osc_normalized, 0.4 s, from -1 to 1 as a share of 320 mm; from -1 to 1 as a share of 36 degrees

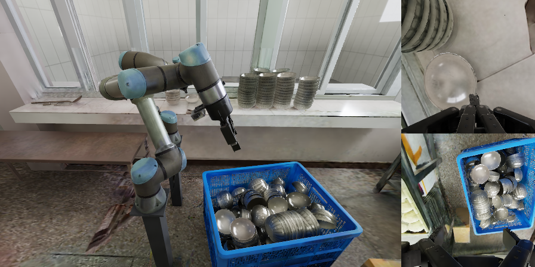R 372 -343 288, 46 -1 -89, 3 100 0, 88. L 75 739 122, 16 29 -94, -46 -82 -33, 0. Camera 269 -833 612, -3 86 -51, 100 3 0

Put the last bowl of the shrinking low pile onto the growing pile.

[0.000, 0.000, 0.000, 0.000, 0.000, 0.000, -1.00, 0.017, -0.006, -0.025, 0.001, -0.002, 0.022, 1.00]
